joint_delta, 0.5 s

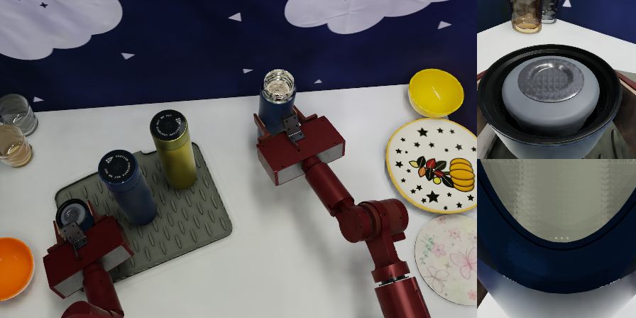R joints 119 -91 -112 -69 33 24 -25, 570 -56 131, 83 49 -27, 51 -86 1, 64. L joints 94 96 117 98 69 -66 102, 346 306 64, 76 52 -39, 60 -79 11, 64. Camera 80 -32 962, 42 4 -91, 9 -100 0

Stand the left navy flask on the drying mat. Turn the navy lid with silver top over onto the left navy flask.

R500500500500500500500459 L461580441661241260467459
